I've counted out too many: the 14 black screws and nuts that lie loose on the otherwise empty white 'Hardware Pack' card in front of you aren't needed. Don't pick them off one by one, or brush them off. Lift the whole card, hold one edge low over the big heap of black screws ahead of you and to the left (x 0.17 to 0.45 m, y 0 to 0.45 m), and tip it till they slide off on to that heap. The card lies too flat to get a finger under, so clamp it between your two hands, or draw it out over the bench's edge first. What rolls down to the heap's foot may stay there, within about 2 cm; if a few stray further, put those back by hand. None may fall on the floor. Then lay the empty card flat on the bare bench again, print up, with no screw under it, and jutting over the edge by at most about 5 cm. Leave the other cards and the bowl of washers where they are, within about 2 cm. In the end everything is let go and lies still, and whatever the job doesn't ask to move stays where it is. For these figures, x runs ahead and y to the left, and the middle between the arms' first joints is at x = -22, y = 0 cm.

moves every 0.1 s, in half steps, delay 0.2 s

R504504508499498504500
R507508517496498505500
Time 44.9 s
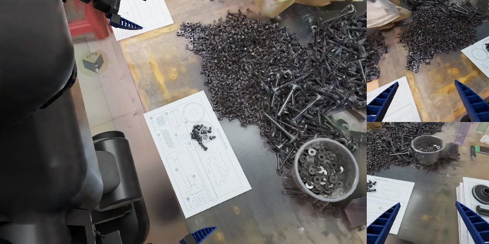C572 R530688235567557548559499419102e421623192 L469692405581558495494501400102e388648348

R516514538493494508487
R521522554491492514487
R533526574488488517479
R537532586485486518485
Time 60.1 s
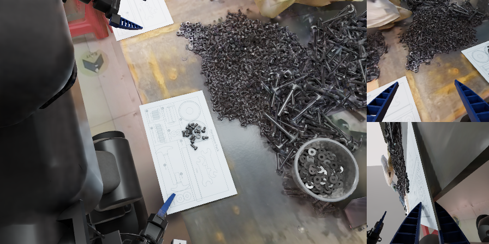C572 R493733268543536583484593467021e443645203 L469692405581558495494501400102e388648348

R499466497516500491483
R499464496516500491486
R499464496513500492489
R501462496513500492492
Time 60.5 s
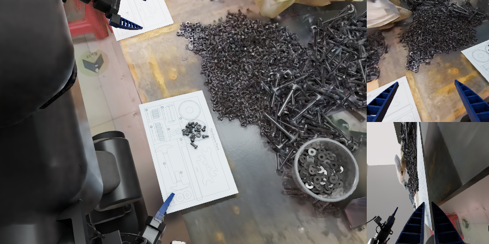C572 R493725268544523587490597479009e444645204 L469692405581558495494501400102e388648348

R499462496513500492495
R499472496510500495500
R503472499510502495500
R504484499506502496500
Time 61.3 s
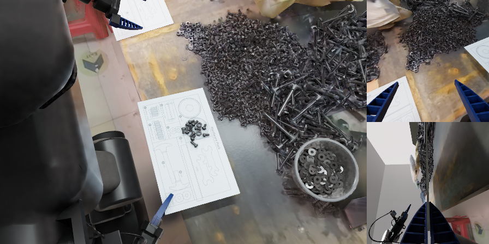C572 R493716268546511588496599489003e444646205 L469692405581558495494501400102e388648348

R504494501
R502496501
hold
hold
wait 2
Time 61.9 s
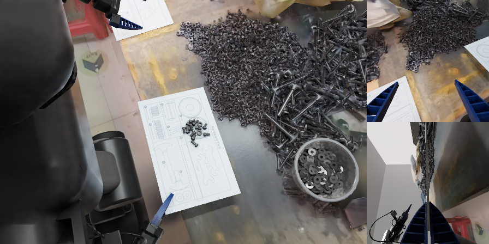C572 R493716268546511588496599490003e445646205 L469692405581558495494501400102e388648348

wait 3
R508500507500498500498
R515500516499496502498
R531500532499490502498
R542498543501488503498
R556496556501486503498
R562498565501484504498
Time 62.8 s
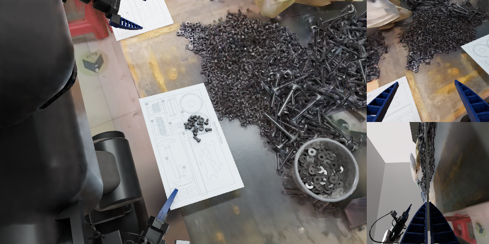C572 R499716273542511590495599490003e449647206 L469692405581558495494501400102e388648348

R566498571501482504498
R568498571501482504498
R565498568501484504498
R563498567501486504498
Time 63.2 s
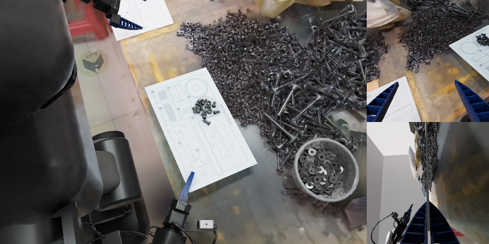C572 R511715287530511595492599491003e462650210 L469692405581558495494501400102e388648348

R550498561500488506498
R540496553500492506498
R527494542497496509498
R519490537493498512498
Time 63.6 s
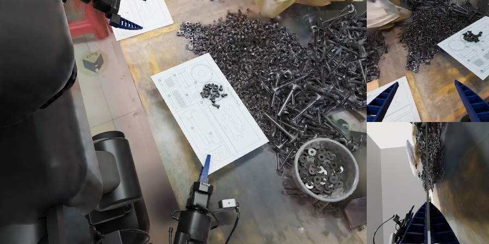C572 R522715299522512597488599490003e474651215 L469692405581558495494501400102e388648348

R512482526491498514498
R507482517490500516498
R505480510491500512498
R504480506492498510498
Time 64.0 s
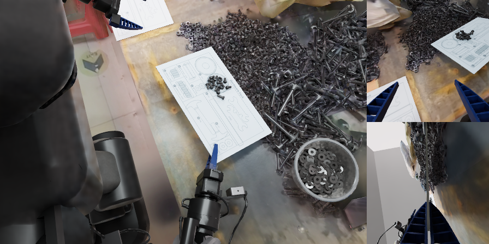C572 R526712305521520596477596485003e476649213 L469692405581558495494501400102e388648348

R504482501492498510498
R504480501492500510498
R504478501493500508498
R504480501493500508498
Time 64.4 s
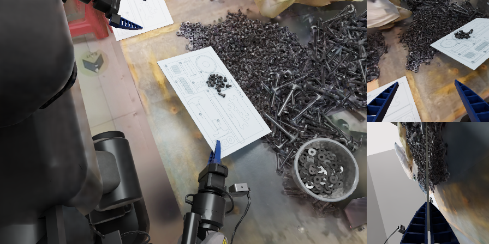C572 R527708306519526595469593480003e478646206 L469692405581558495494501400102e388648348

R504482501493500508498
R505480504495498509498
R508478503495498509498
R511478504492500510498e528478482
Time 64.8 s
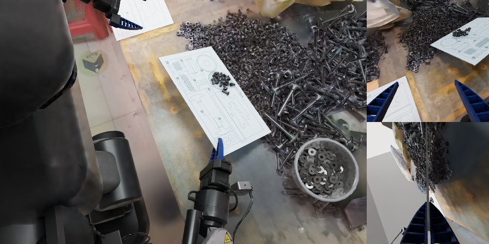C572 R527704307516531594463590477003e481642201 L469692405581558495494501400102e388648348

R511478504490500509498
R513478505492500510498
R510486502494500506498
R508492501494500504498
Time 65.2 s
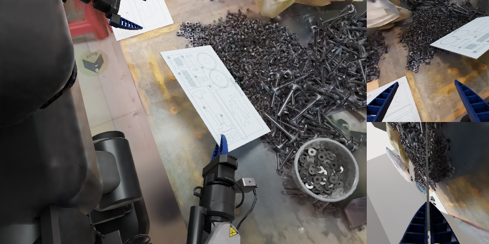C572 R529699308513537592455585473003e487638198 L469692405581558495494501400102e388648348

R504498499
R503502497
R502504494
R502504494
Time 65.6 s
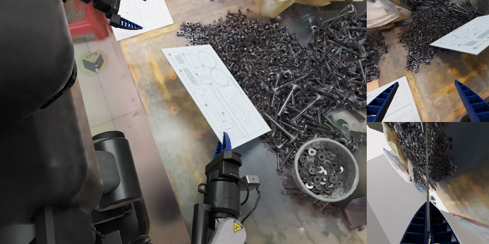C572 R530697309512538592454584471003e491635197 L469692405581558495494501400102e388648348

R502506494
R502506494
R502504494
R501504496
hold
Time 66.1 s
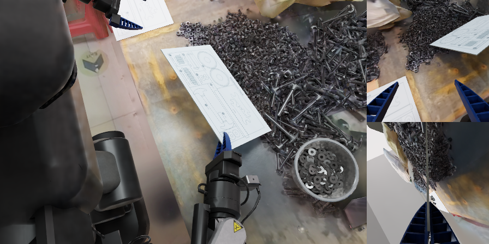C572 R530698309513539591454584471003e490635197 L469692405581558495494501400102e388648348

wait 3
R489506494505500493498
R479510486509500488498
R458520474514502484498
R449526465519504477498
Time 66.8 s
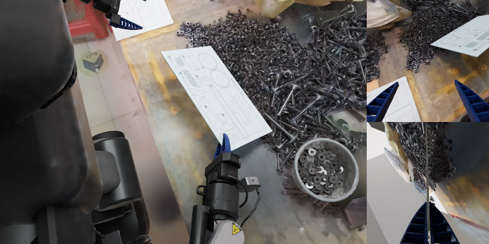C572 R528699307514536592458587472003e484638197 L469692405581558495494501400102e388648348

R440534455516508478498
R443534452512510479498
R446528449506510483498
R448526443503510486498
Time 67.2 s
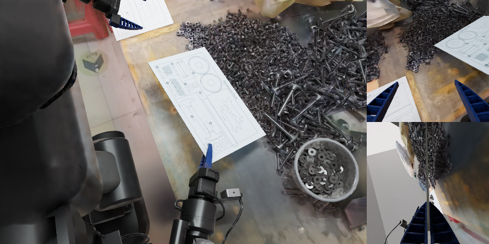C572 R517704300521522595476595483003e466644199 L469692405581558495494501400102e388648348

R446524432498510487498
R442526424498512487498
R442526419498512487498
R444526420498512489498
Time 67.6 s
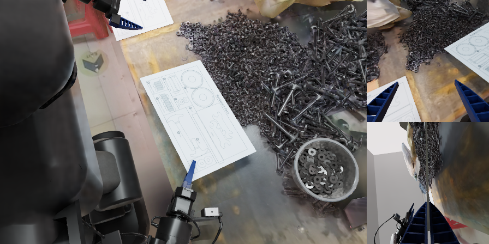C572 R506709287530519593486598484003e452644199 L469692405581558495494501400102e388648348

R452526425497510490498
R460528434498508493498
R475528453500506494498
R482530468499506496498e506516525
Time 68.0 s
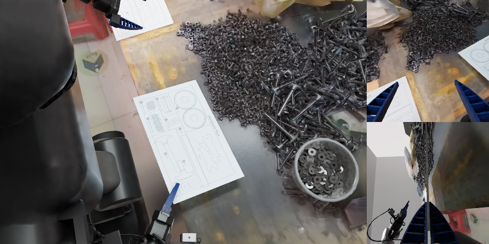C572 R495714272537518591493598483003e444643200 L469692405581558495494501400102e388648348

R496530488498504499498
R503534497497502501498
R506542500491500501514
R505548498486500503505
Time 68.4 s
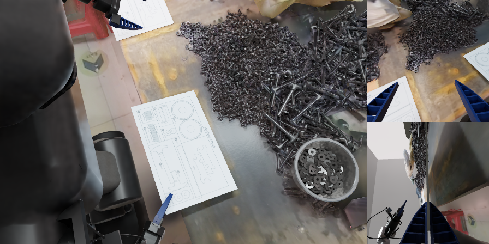C572 R493720268539518590493598483003e445645204 L469692405581558495494501400102e388648348

R504542499485500505506
R503536503485500507500
R501534503483500507518
R498532499483500507516
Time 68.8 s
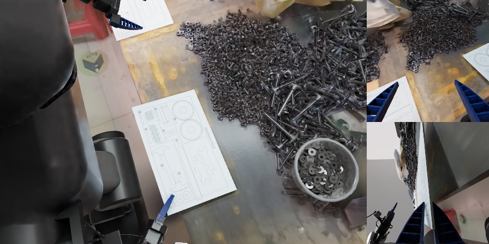C572 R493729268539529587489596473015e447647205 L469692405581558495494501400102e388648348

R500526500487500506522
R500518500490500503514
R500508500496500501507
hold
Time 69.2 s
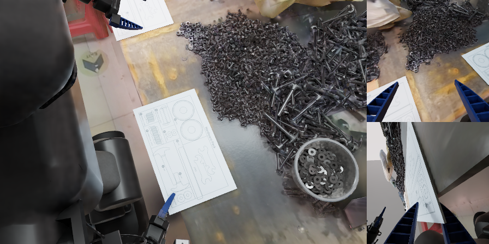C572 R493735268537540584485592463041e445646204 L469692405581558495494501400102e388648348

hold
hold
R497498490497500501510
R494498481496500501510
R486498463493498502526
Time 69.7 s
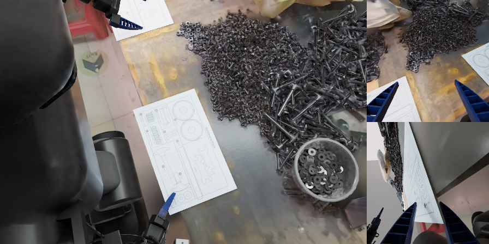C572 R493735267537541583485591462046e444645203 L469692405581558495494501400102e388648348

R483496452492500504522
R484494445490500505529
R486492446490500505518
R492474446492500504519
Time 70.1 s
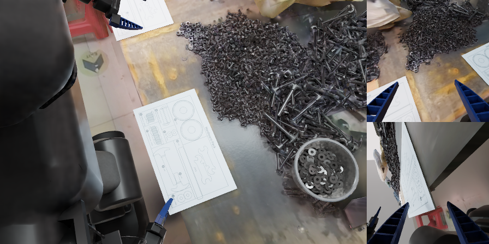C572 R490735259536546581482589458079e442641198 L469692405581558495494501400102e388648348

R494456445493500502511
R498450453494500500511
R497454461496500501506
R499472478
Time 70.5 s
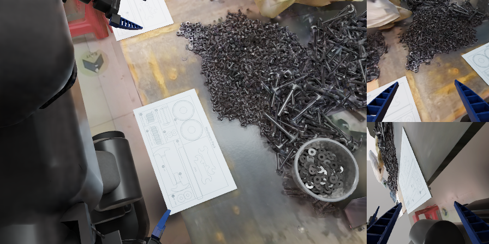C572 R489728249535551579481586453099e438633190 L469692405581558495494501400102e388648348

R501490492
hold
hold
hold
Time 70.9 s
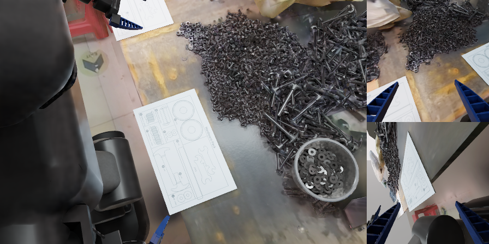C572 R488724246535551579481586453102e436629187 L469692405581558495494501400102e388648348

hold
hold
hold
hold
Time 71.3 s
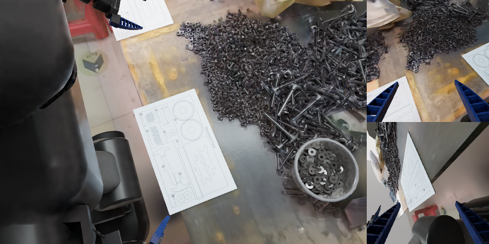C572 R488724246535551579481586453102e436628187 L469692405581558495494501400102e388648348

hold
hold
hold
hold
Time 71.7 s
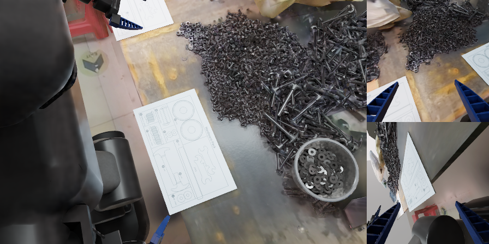C572 R489724246535551579481586453102e436628187 L469692405581558495494501400102e388648348

hold
hold
hold
hold
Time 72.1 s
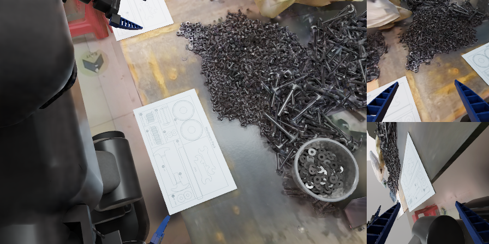C572 R489724246535551579481586453102e436628187 L469692405581558495494501400102e388648348

done
